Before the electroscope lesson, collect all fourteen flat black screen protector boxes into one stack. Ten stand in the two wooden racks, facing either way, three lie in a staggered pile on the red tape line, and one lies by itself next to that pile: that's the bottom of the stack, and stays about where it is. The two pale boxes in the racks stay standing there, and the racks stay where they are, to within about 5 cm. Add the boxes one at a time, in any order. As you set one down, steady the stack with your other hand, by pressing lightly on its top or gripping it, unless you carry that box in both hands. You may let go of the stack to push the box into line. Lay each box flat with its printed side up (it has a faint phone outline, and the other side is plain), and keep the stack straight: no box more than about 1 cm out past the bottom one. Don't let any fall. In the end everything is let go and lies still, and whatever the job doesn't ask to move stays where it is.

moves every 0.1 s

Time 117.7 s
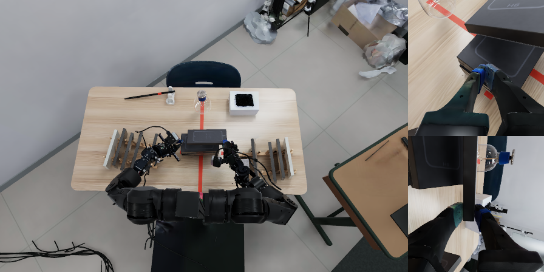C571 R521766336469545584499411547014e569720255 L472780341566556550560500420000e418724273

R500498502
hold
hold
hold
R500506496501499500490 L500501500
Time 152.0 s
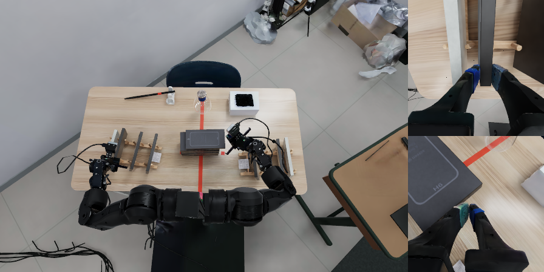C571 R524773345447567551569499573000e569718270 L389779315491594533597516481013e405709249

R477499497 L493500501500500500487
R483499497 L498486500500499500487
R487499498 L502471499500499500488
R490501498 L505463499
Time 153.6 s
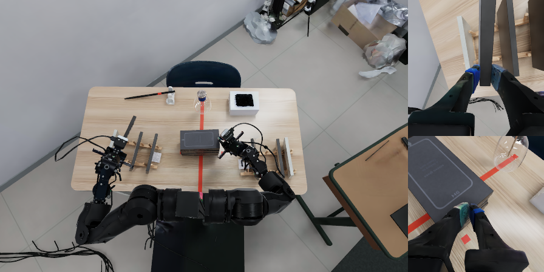C571 R515769341440556557568498573000e568720266 L406747319485582555586539466013e407705237

R495503498 L530506504510513509490e505499490
R495503498 L529506504510513510490
R494504498 L530506505511513509490
R494504498 L530505507512513509490
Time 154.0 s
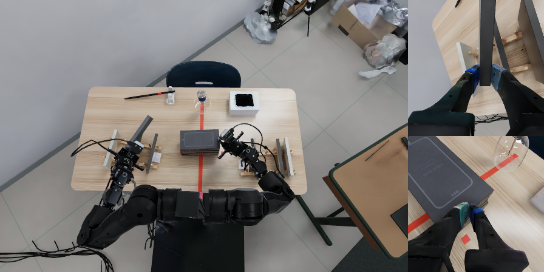C571 R515769341440556557568498573000e568720266 L417749322485569571572556459013e408706235

R494504498 L530505507512513509490
R495504498 L530505506511513509490
R495503497 L530503507511513509490
R495503498 L529503508512513509490
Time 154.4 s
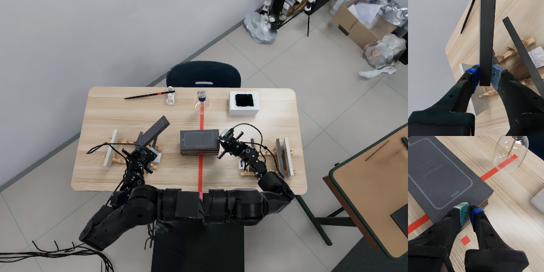C571 R515770341440555558569498573000e568721266 L429751324492556582555572457013e409708235

R495503497 L529503509513513510490
R495502498 L528504509512513510490
R496503497 L529502510512513509490
R498502498 L529501510513513509490
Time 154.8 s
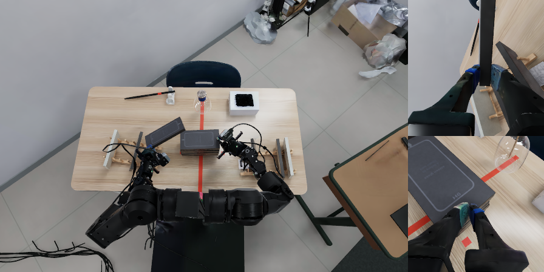C571 R514770341440555558568499573000e567721266 L440753327502541591536585461013e411713238

R499502498 L530502509513513509490
R499502498 L530503509513512509490
R499502498 L529502509513512509490
R499502498 L530501509513513509490
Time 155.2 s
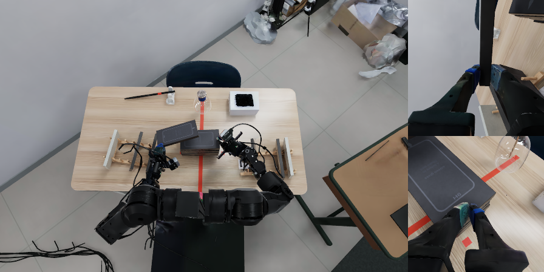C571 R514770341440555558568499573000e567721266 L452754330515526595517594471013e415719240

R500501499 L529502509512513509490
R500501499 L526502509511511508490
L518500507508507505490
L515502505506505503490
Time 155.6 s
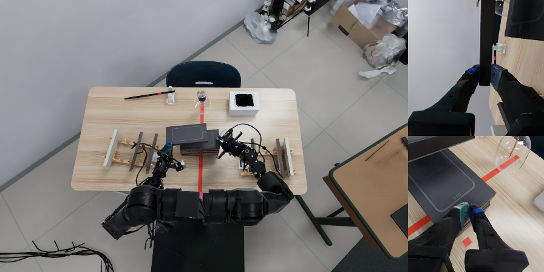C571 R513770341440555558568499573000e567721266 L460756332525517595504598482013e418724244

L513504504506505503490
L512506503505505503490
L507502502503503501490
L503503501
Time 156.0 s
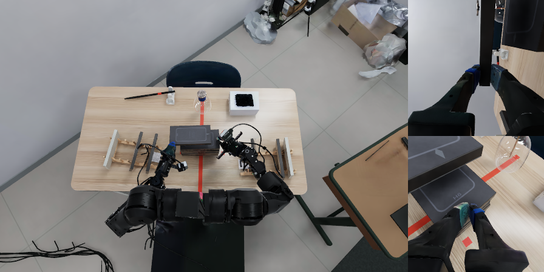C571 R513770341440555557568499573000e567721266 L464758333530513595500599486013e420726245

L502505500
L502507500
L503506500
L503506500
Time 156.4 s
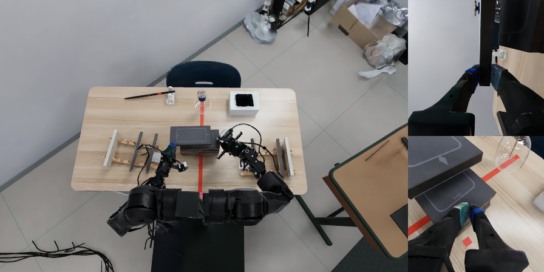C571 R513770341440555557568499573000e567721266 L464761333530513595500599486013e421727246

L502504500
L502501500
L502499500
L502499500
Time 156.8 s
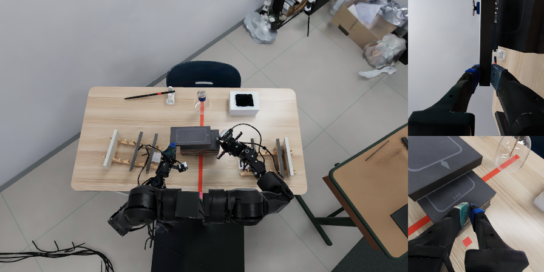C571 R513770341440555557568499573000e567721266 L464762333530513595500599486013e421727246

L502499500
L502498500
L502499500
hold
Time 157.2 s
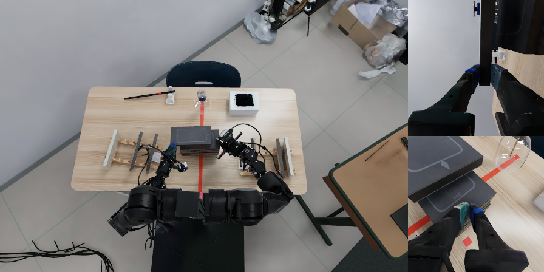C571 R513770341440555557568499573000e567721266 L464761333530513595500599487013e422727246

hold
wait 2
L500506495
L500513490
L500515492
